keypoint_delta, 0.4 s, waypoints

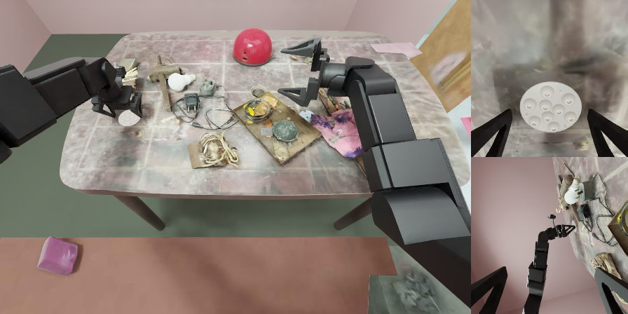R 122 352 444, -95 14 29, 7 96 -26, 97. L -347 512 448, 0 100 5, 100 0 0, 83. Base. Camera 531, 0 87 49, 100 0 0

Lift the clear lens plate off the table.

R500500500500495501500504499 L501508500506499499497499500 B500500500
